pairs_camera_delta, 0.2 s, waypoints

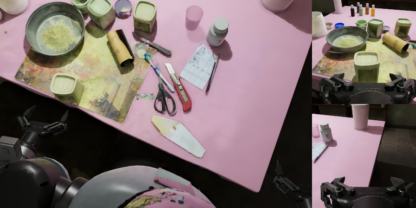R 410 174 795, 14 -65 75, 99 16 -4, 103. L -333 12 866, 12 -64 76, 99 16 -3, 103. Camera 977, 0 -23 -97

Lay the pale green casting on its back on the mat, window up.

L: position x=+6 y=+14 z=+7 rotation rx=+0.3 ry=-0.2 rz=-2.2
